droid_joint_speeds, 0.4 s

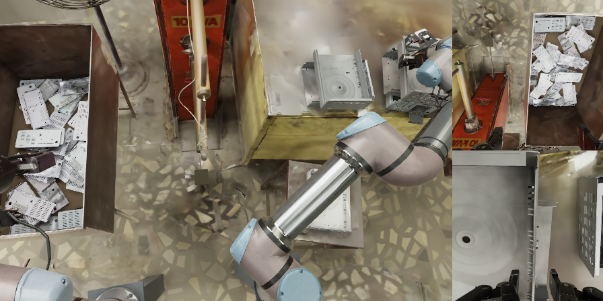R joints 35 -21 29 -113 -78 -37, 703 -917 154, 32 -9 -94, 27 96 0, 39. L joints 71 -127 111 -102 -81 -15, 373 308 538, 48 0 -88, 1 100 1, 88. Camera 145 -9 1165, 29 -13 -95, -16 -98 9

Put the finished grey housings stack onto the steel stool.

[0.00, 0.00, 0.03, -0.02, 0.00, 0.00, 0.55, 0.00, 0.00, 0.00, 0.00, 0.00, 0.00, 0.00]
